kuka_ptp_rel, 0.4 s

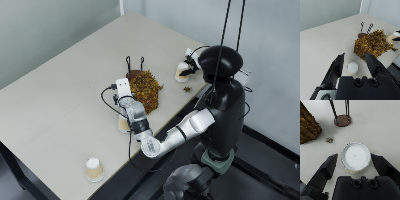R joints -17 -53 -3 8 35 37 37, 340 -258 59, 71 37 -60, 45 -89 -2, 80. L joints -44 73 1 -11 -70 64 -18, 345 171 210, 71 -50 -49, -57 -82 1, 50. Camera -321 786 1145, 44 -52 -73, -76 -65 0

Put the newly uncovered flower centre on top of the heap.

R: PTP_REL {A1 -0.16, A2 -1.10, A3 -1.02, A4 -1.69, A5 1.03, A6 2.19, A7 -0.16}
R: GRIP(80.3)
L: GRIP(49.9)
